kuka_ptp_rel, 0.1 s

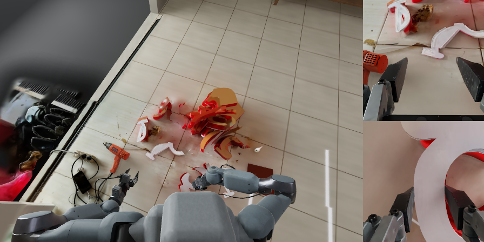R joints -25 44 -62 104 -6 -34 -42, 222 -89 99, -8 24 -97, 94 34 0, 38. L joints 79 -1 29 -115 -57 -31 -26, 305 335 242, 79 -22 -58, -28 -96 -2, 60. Camera 71 37 1482, 43 -1 -90, -1 -100 1

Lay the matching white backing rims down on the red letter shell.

R: PTP_REL {A1 -0.05, A2 0.87, A3 0.02, A4 -1.15, A5 0.01, A6 0.30, A7 0.05}
R: GRIP(18.3)
